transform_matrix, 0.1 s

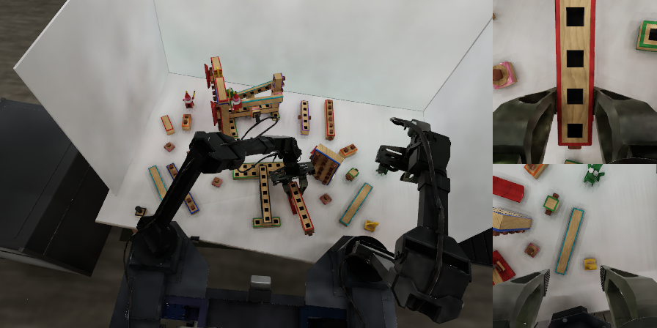R 225 -361 260, 18 -5 -98, -31 -95 -1, 55. L 238 -119 55, -38 -26 -89, -29 94 -16, 31. Camera -197 31 996, 50 3 -87, 7 -100 1
right matrix: 0.933 -0.313 0.178 0.225 -0.309 -0.950 -0.050 -0.361 0.185 -0.008 -0.983 0.260; gripper: 0.055
left matrix: -0.878 -0.288 -0.383 0.238 -0.194 0.945 -0.265 -0.119 0.438 -0.158 -0.885 0.055; gripper: 0.031

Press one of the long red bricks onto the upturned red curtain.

right matrix: 0.935 -0.313 0.168 0.228 -0.307 -0.950 -0.062 -0.364 0.179 0.006 -0.984 0.258; gripper: 0.056
left matrix: -0.890 -0.279 -0.361 0.248 -0.198 0.949 -0.246 -0.106 0.411 -0.147 -0.900 0.056; gripper: 0.000
